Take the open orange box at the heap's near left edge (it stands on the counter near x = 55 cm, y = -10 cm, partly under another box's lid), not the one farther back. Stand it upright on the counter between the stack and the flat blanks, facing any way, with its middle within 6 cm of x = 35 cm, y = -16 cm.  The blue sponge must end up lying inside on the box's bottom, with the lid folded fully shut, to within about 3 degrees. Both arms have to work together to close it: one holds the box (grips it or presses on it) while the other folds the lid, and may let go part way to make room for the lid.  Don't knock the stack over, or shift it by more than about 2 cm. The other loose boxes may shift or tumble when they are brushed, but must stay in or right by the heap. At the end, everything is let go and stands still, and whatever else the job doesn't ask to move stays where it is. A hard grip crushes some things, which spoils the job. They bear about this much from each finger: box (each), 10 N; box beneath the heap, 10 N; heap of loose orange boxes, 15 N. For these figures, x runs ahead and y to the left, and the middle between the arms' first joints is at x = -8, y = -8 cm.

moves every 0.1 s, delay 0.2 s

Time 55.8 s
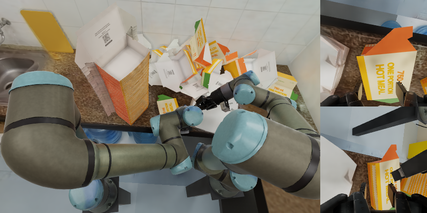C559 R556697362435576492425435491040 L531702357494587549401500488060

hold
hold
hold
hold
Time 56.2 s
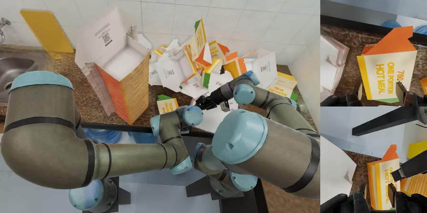C559 R556697361435576492425435491040 L531702357494587549401500488060

hold
hold
hold
hold
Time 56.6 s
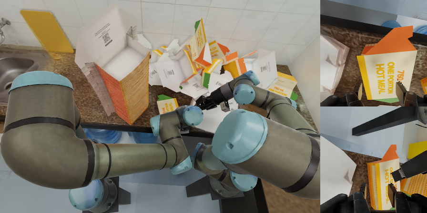C559 R556697361435576492425435491040 L531702357494587549401500488060

done
